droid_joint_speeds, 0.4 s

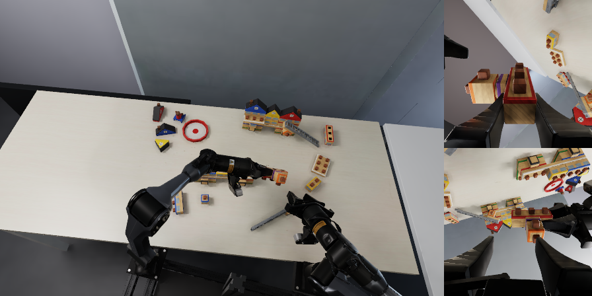R joints 57 36 -33 -34 43 -109, 198 -190 270, 79 31 -53, -10 92 39, 56. L joints -37 99 -72 89 -49 60, 297 -89 236, 12 -95 -30, 63 30 -72, 31. Camera -120 43 1056, 51 3 -86, 10 -99 3

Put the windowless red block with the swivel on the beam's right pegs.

[0.46, 0.13, -0.06, -0.43, -0.04, 0.32, 0.43, 0.20, -0.28, 0.25, -0.06, -0.03, -0.30, 0.79]
